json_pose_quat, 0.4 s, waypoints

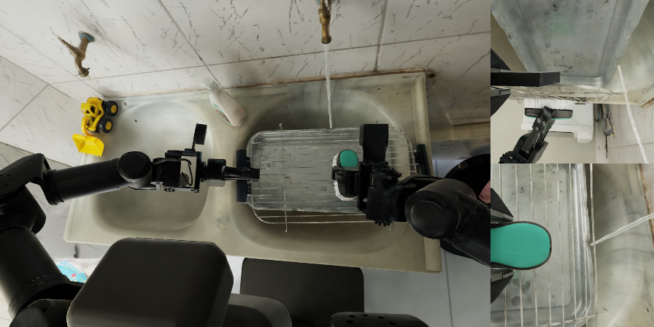R 349 -212 98, 43 26 -86, 5 -96 -26, 50. L 331 24 128, 4 -90 -43, 2 -42 91, 15. Camera 145 -196 867, 27 30 -91, 8 -95 -29
{"right": {"position": [0.349, -0.212, 0.098], "rotation": [0.136, -0.965, 0.003, -0.223], "gripper": 0.050}, "left": {"position": [0.331, 0.024, 0.128], "rotation": [0.536, 0.844, 0.022, 0.012], "gripper": 0.015}}

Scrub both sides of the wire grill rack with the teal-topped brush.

{"right": {"position": [0.354, -0.271, 0.084], "rotation": [0.061, -0.973, 0.041, -0.217], "gripper": 0.001}, "left": {"rotation": [0.537, 0.843, 0.023, 0.012], "gripper": 0.000}}
